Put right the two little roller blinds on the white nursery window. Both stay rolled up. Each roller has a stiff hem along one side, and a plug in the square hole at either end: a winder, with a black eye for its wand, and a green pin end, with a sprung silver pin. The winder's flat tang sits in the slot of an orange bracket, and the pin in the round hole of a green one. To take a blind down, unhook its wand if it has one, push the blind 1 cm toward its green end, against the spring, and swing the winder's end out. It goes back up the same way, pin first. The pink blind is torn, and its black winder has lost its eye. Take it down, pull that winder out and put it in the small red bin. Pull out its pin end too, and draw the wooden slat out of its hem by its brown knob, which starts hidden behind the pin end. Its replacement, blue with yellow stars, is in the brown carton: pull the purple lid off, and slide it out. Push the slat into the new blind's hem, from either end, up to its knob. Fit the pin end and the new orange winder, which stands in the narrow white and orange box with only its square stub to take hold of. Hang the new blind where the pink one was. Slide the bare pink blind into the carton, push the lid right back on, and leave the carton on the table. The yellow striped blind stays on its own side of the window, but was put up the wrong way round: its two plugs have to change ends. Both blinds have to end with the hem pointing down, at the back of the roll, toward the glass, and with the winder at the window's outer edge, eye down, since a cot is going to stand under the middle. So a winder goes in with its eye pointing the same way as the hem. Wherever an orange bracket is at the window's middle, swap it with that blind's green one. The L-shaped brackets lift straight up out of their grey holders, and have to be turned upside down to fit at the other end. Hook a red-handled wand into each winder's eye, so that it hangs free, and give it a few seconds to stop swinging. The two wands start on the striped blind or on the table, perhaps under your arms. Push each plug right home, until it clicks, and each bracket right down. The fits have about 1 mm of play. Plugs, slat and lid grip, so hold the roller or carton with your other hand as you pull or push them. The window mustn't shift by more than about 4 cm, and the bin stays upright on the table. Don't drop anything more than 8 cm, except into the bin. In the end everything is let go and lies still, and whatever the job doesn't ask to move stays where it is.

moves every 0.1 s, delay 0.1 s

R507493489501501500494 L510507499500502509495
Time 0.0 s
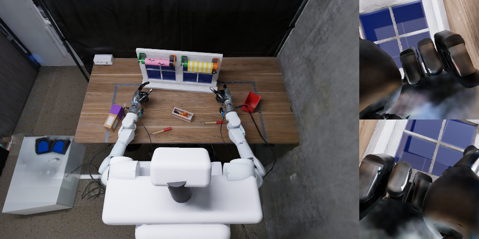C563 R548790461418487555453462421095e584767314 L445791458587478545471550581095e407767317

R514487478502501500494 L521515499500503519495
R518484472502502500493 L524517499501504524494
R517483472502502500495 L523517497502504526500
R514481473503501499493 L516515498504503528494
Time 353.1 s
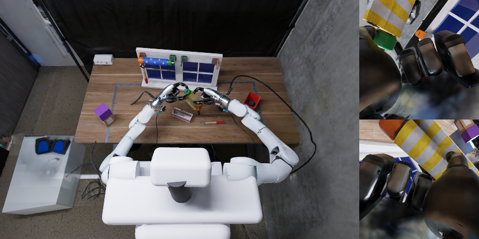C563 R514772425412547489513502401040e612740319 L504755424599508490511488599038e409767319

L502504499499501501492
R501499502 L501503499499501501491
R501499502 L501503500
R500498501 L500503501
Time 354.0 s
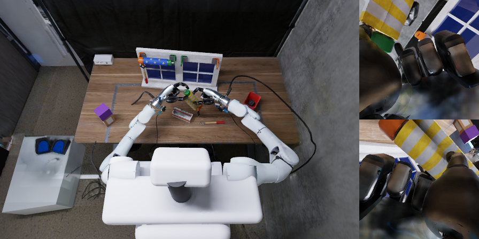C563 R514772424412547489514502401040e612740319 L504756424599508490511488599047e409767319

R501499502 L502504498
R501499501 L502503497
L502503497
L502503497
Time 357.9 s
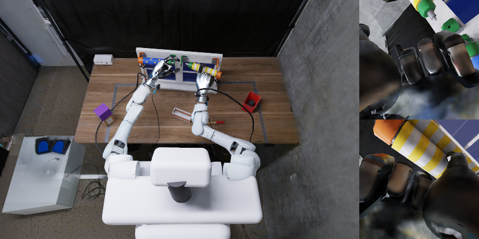C563 R528750460527529592488596473040e573761337 L492731455599489500500500600051e412760336

R500511519501501497490e478508495 L501493508
R505502513e486507494 L499494500
R506502502 L500492499
R504504498 L500492499
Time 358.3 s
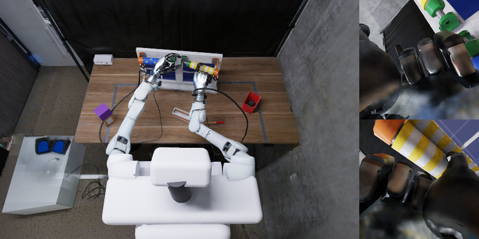C563 R526752466529526592491597476040e565763337 L493731459599488500500501600051e415759340

R500502498 L500492498
R500502498 L499494499
R500502497 L499496499
R500502498 L499498500
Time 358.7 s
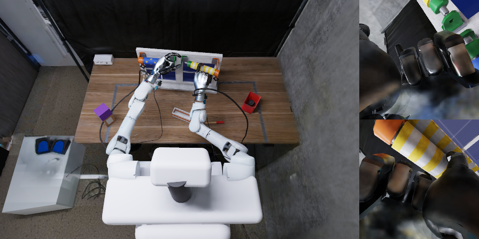C563 R527753466529526592492597476040e565764337 L493729459599487500500500600051e415759340

R500502498 L499498500
hold
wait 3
R497499501500497501490
R495499501501493502490
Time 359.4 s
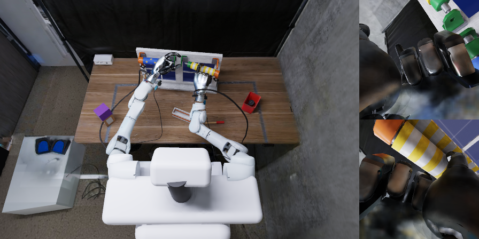C563 R527753465529526592492597476040e566764336 L493729459599487500500500600051e415759340

R494498501501491502490
R495498502501492503490e507505488
R495498502501495502490e499506491
R498500502
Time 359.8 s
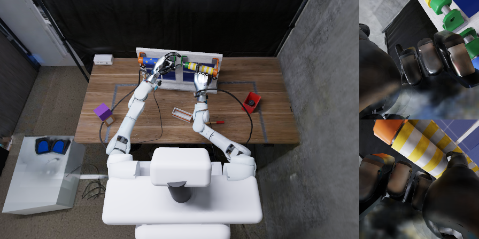C563 R524753466518525595493597476040e569765333 L493729459599487500500500600051e415759340

R497499501
R495499502
R494498502
R494498502
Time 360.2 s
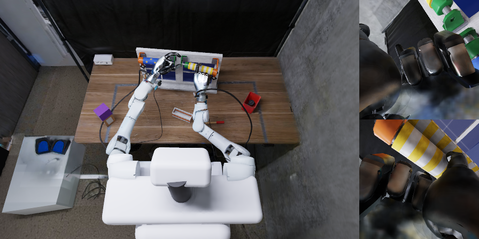C563 R523753466518525595492597476040e567765333 L493729459599487500500500600051e415759340

R494498502
R494499503
R493499503e493502498
R492499503500498500490e494502498
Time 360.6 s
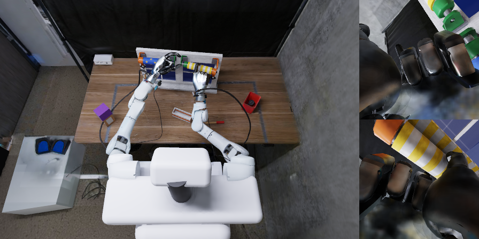C563 R522753467518525595492597476040e566765333 L493729459599487500500500600051e415759340

R494500502
R494499502
R494500502
R495499501
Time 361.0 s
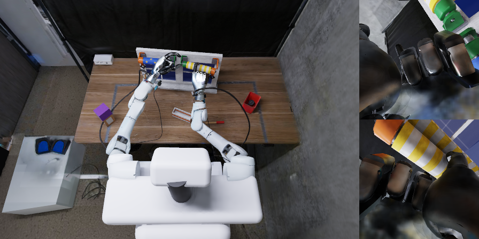C563 R521753468517525595492597476040e564766333 L493729459599487500500500600051e415759340

R496499501
R496499501
R496499501
R496499501
R497499500
R498499500
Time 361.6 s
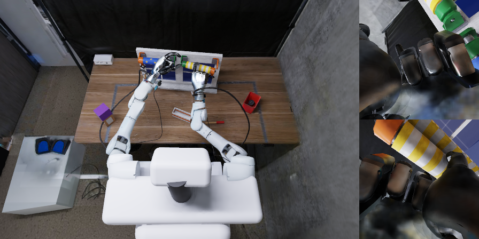C563 R520753468517525595492597476039e564766333 L493729459599487500500500600051e415759340

R498499500
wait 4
R499500503500495500490
R500500507501492500490
R502499505501495499490
R502500504500495500490
R503500506500493500490
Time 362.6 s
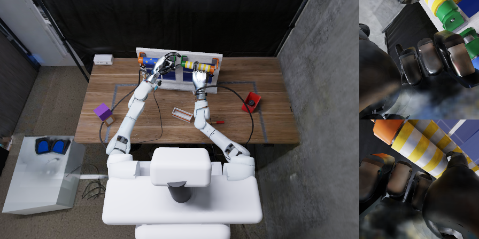C563 R519753470508525597494597476039e568765333 L493729459599487500500500600051e415759340

R503499505500494500490
R503499505500495500490
R502499506500494500490
R502499504501496499490
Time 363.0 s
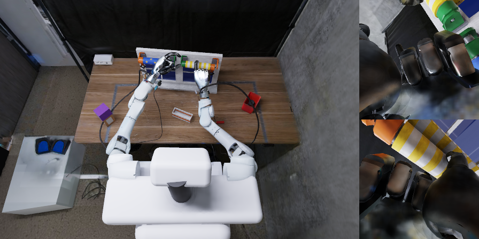C563 R520753472501525597495597475039e572764334 L493729459599487500500500600051e415759340

R503499501
R502500500
hold
hold
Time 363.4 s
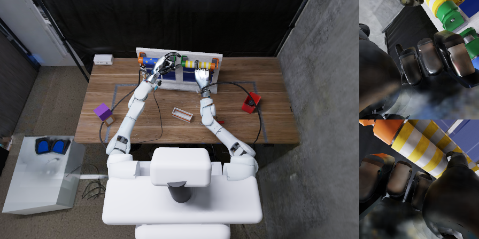C563 R520753473497524597497597476039e574763334 L493729459599487500500500600051e415759340

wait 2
R503500501
R504500501501500500490
R505500500
R506500500
R507500500
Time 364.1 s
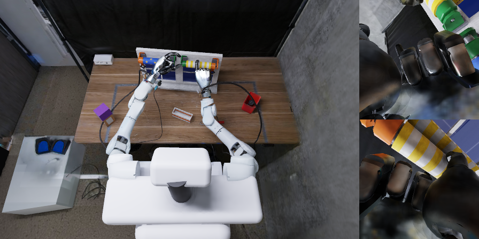C563 R521753473497523597497597477039e574763334 L493729459599487500500500600051e415759340

R507500500
R506500500
R506500500
R505500501
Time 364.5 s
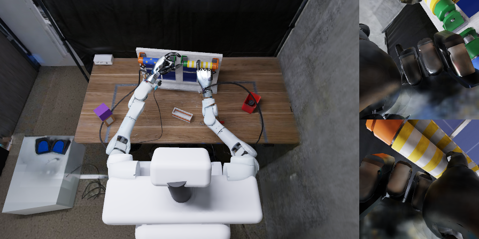C563 R523753473497523597498597477039e575763333 L493729459599487500500500600051e415759340

R504500501
R503501500
R503501500
R503501500
R502500500
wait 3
R501500501500500500514
hold
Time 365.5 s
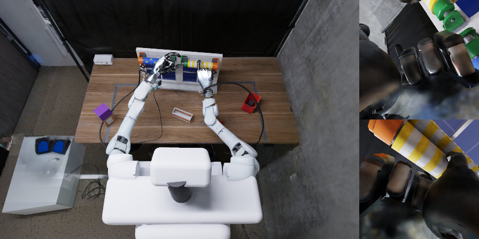C563 R523753473497523597497597477039e576763333 L493729459599487500500500600051e415759340

hold
R501502500499500500492
R500502500499500500491
hold
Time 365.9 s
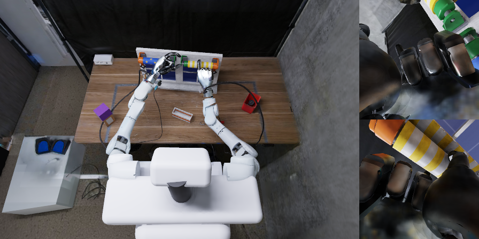C563 R524752473497523597497597476043e576763333 L493729459599487500500500600051e415759340

hold
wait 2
R502500500500500500514
R503501500500500500514
R502498488500500500506
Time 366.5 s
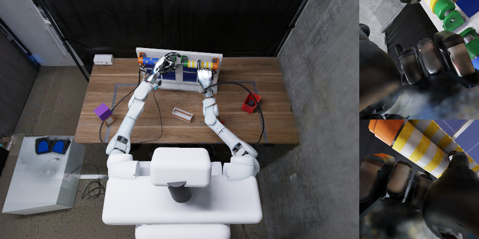C563 R524753473497524597497597476046e576763333 L493729459599487500500500600051e415759340

R499495475
R498495468
R498495467
R483504466493496499500
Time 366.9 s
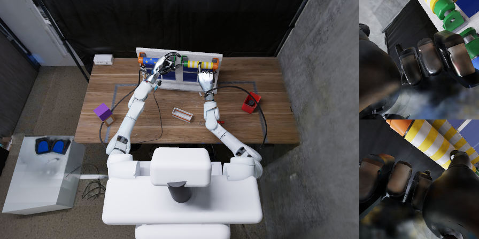C563 R525749464497523597497597477051e581763327 L493729459599487500500500600051e415759340

R468511465486493499500
R458518470481492497496
R455524477479492495500
R465530480478494491495
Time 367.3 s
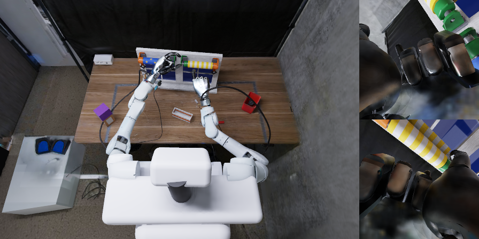C563 R516754453492540591501592460051e588763322 L493729459599487500500500600051e415759340

R477532481478496487500
R497538480478500484500
R511541478478503481500
R526541477480506481495
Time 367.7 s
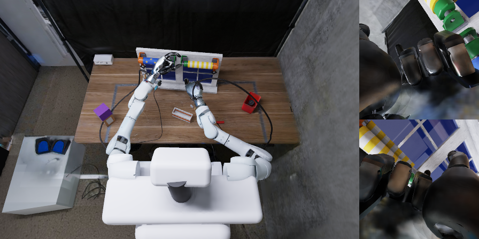C563 R509771445502572569518568429046e592758326 L493729459599487500500500600051e415759340

R534537477482507482494
R541536476483508483495
R543532475484509483500
R545529474485509484500
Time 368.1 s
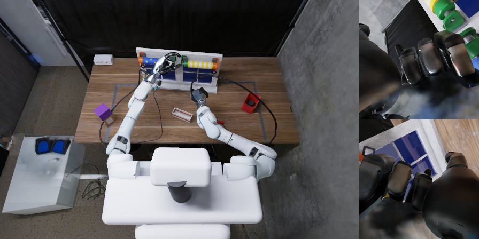C563 R524787435529584545522540411037e596754328 L493729459599487500500500600051e415759340

R545527473486509486500
R547526471487510486500
R546525469487510486500
R544527467487509487500e504502490
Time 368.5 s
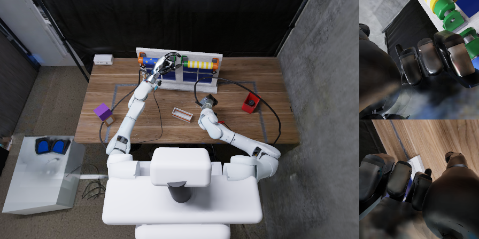C563 R544798424551583522514517403037e599752326 L493729459599487500500500600051e415759340

R544530466488509487500e485533457
R531534475491506491500
R526543479493506496500e490519472
R516525492497503497500
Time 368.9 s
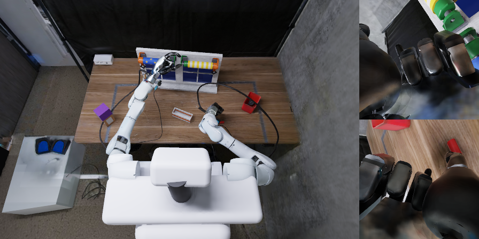C563 R556810413564577506507503400037e595760317 L493729459599487500500500600051e415759340

R503509496
hold
hold
R500508499500501500500
R500515499
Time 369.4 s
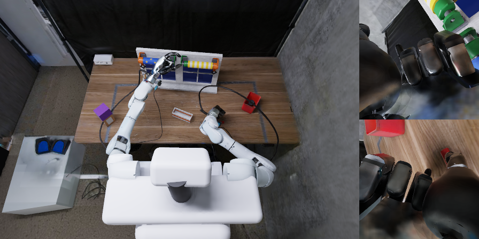C563 R559814412565576504505501400037e594761314 L493729459599487500500500600051e415759340

R500520497499502500500
R500520496
R499517497e489510491
R500515497e489510490
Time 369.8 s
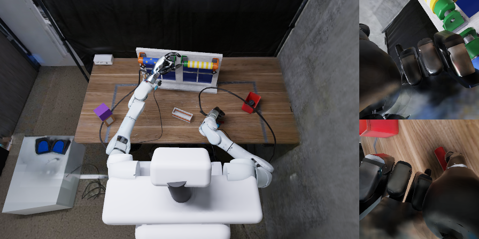C563 R559820412565576503503502400037e592763313 L493729459599487500500500600051e415759340

R501512497
R502508498
R500507499500501499482
R499507499500501499482
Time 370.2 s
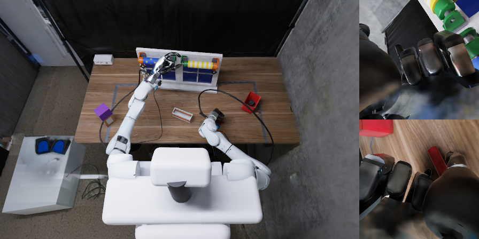C563 R559823412565576503503501400030e589765311 L493729459599487500500500600051e415759340

R499506499499500500478
R500503499499499500484e496503496
R500502499499500500488e497503496
R500502498499500500488
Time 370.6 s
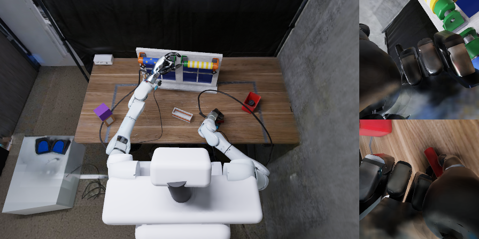C563 R558825412565576503503501400014e588766310 L493729459599487500500500600051e415759340

R500502498500500500488
R500502498
R500501498
hold
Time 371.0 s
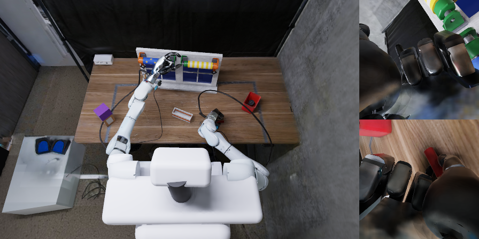C563 R558825412565576503503502400014e588767310 L493729459599487500500500600051e415759340

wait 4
R500495499
R500488500
R500482502
R500479505
R500478506e496502499
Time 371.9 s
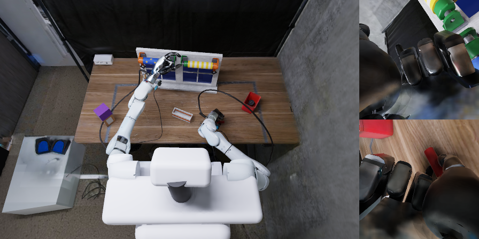C563 R558822410565576502503500400014e588766310 L493729459599487500500500600051e415759340

R500479505e494504498
R500478506 L503500499500501501500
R500477508501499501490 L507501499
R489484517500492510490 L522502496500504505500
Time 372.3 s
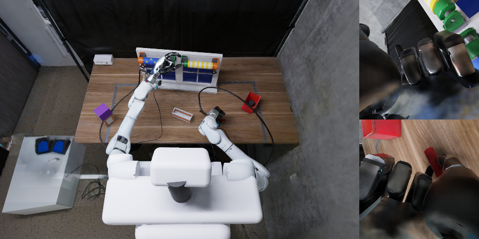C563 R558815411565576502503499400014e588766310 L493729459599487499501499600051e416759341

R481492524499488518490e513492501 L535505493500506507500
R472500523498489523490e506496501 L538503491501506507500
R464507518496491526490 L535505491501506507500
R461508516495495528490 L531505492501506507500
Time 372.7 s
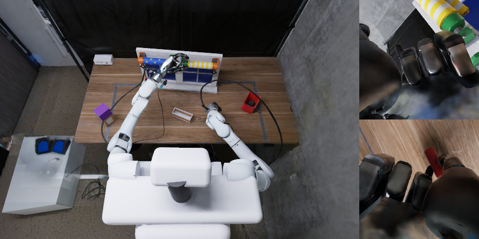C563 R547815418541591507520499402014e591764311 L505730457600496492508499600051e417757344

R462503518496498530490 L529505493501505506500
R466495522498502531490 L527507493501504506500
R472490525498505530490 L526508492501504506500
R480484530498508530490 L525507492501504506500
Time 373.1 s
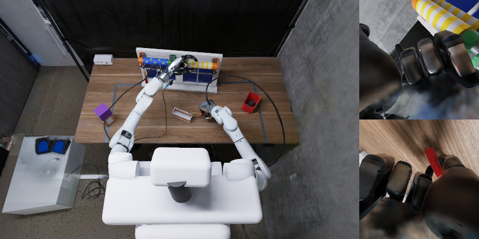C563 R530816424498600502522502403014e589765312 L516732454599506486514498599051e420755347

R488479534498510530490 L524506492501504506500
R500474541500514528490 L523507492501504507500
R508473545500516527490 L522506491501504507500
R519472549500518526490e490500514 L522506491502504506500
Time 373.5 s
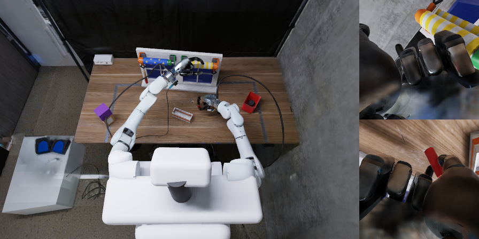C563 R524809436457590503506506400014e583768315 L525735451597515481519498598051e422754349

R527473552501519525490e491499516 L522507491502504506500
R533477552501520521490 L522509491501504506500
R534481551500519519490 L521510491501504507500
R529487545499513513490 L519509491502503507500
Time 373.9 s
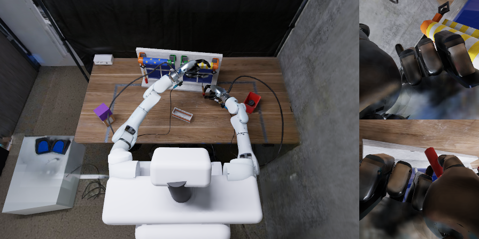C563 R534800455432571518478503402014e578767321 L534738447594524477525498597051e424752352

R524492539499508508490 L517508492502503506500
R513494524500504504490 L511504495501502503500
R505494510 L504502498
R500495504 L500503500
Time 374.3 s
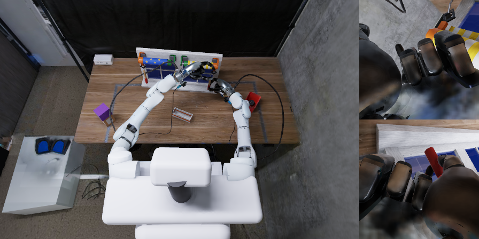C563 R542798467427564524468499405014e576765329 L539740445592530474528497596051e425751354

R500496503 L500502500
R500496503 L500502500
R501496503 L500502500
R501496502
R501498502
hold
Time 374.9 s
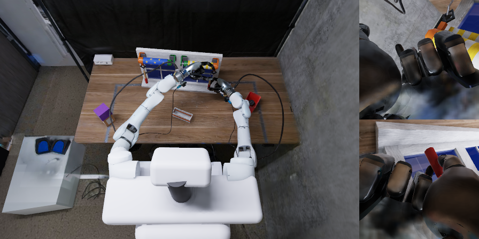C563 R542798467427564524468499405014e576765329 L539740445592530474528497596051e425751354

hold
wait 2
R505501504498500501490
R510501509495500502490
R511501510496501502490
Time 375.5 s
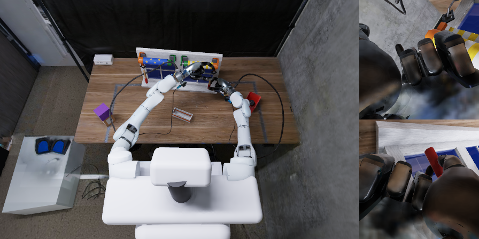C563 R542798468426564523468497405014e576764331 L539740445592530474528497596051e425751354

R510501509
R508504506
R508503506
R505501504
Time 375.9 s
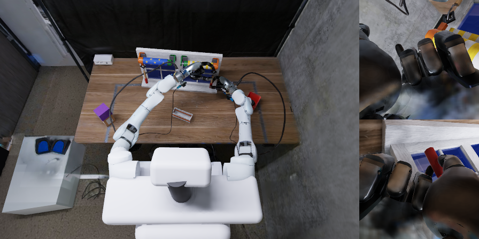C563 R546799471425563522468494405014e577761335 L539740445592530474528498596051e425751354

R503504502
R502507501
R502506501
R501509500
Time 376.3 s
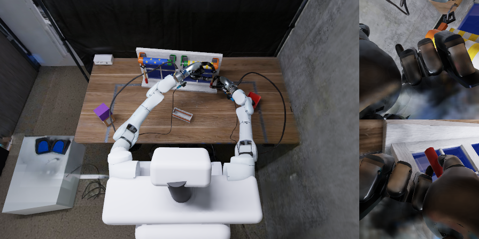C563 R546799472425563522468495405014e577760336 L539740445592530474528498596051e425751354

R500512499
R500511498
R500511498
R500509498
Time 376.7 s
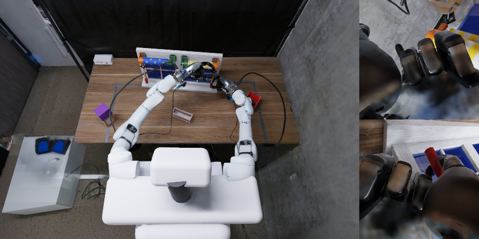C563 R546800472425563523468495405014e577760336 L539740445592530474528498596051e425751354

R500504499
R500502499
R500502499
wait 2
R500501499500500500514
R500501499500500500505
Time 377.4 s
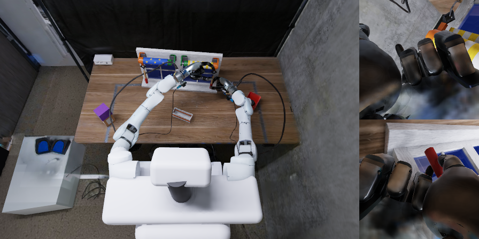C563 R546801472425563522467495406014e577761336 L539740445592530474528498596051e425751354

hold
hold
hold
hold
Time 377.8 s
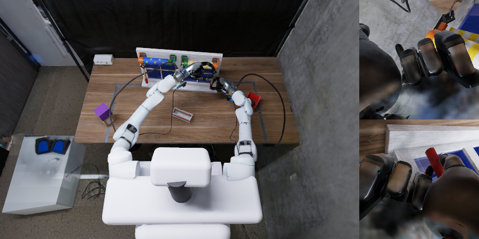C563 R546802472425563522468494406018e577761336 L539740445592530474528498596051e425751354

hold
R502500499500500500517
R504501498500500500517
R510493497500500500508
R516484497
R521479497
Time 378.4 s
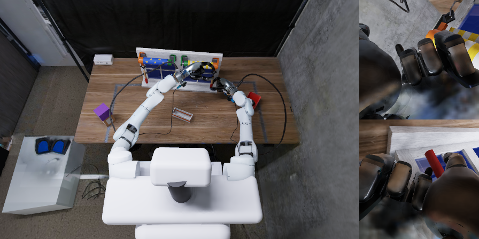C563 R547802470426563521468494405031e577761335 L539740445592530474528498596051e425751354

R523479496
R520482496 L491505501500499499500
R517484497501500500500 L482509501499497498500
R511482500502499500500 L467515502499494497500
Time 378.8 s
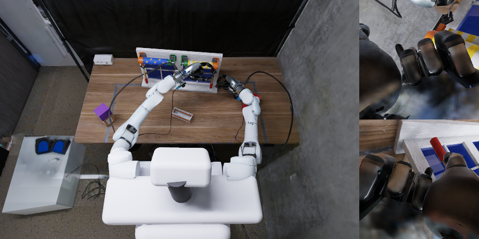C563 R556793469426563522468495405031e582760333 L537742445592530475527498596051e424752352

R507480502502498500500 L458516500500493496500
R504477505503498500500 L452519497500493496500
R504475506503498500500 L451519494499493496500
R506480505 L450519491500492496500
